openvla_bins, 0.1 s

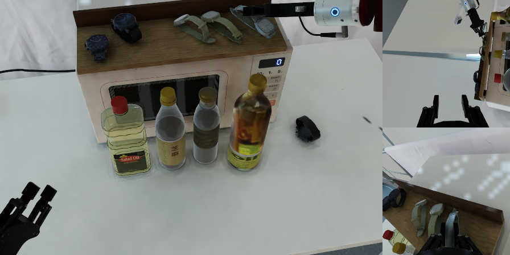R 117 -229 810, -76 -15 64, 65 -20 73, 14. L -223 97 603, 53 -85 8, 21 21 95, 40. Camera 833, 0 -60 -80

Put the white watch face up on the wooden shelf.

128 129 129 128 128 128 0 128 128 128 128 128 128 143
